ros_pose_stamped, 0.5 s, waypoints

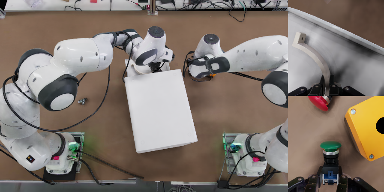R 465 -261 30, 0 1 -100, -70 -71 0, 29. L 425 -2 112, -2 0 -100, -81 -58 2, 8. Camera -43 38 1056, 32 2 -95, 0 -100 -2
right_pose: {position: {x: 0.4649, y: -0.2613, z: 0.0296}, orientation: {x: -0.926, y: 0.378, z: 0.001, w: 0.002}}
right_gripper: {position: 0.0294}
left_pose: {position: {x: 0.4251, y: -0.0022, z: 0.1117}, orientation: {x: 0.889, y: -0.457, z: -0.010, w: 0.008}}
left_gripper: {position: 0.0076}

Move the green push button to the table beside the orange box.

right_pose: {position: {x: 0.4648, y: -0.2612, z: 0.0267}, orientation: {x: -0.926, y: 0.378, z: 0.001, w: 0.001}}
right_gripper: {position: 0.0000}
left_pose: {position: {x: 0.4275, y: -0.0017, z: 0.1096}, orientation: {x: 0.884, y: -0.468, z: 0.002, w: -0.001}}
left_gripper: {position: 0.0003}
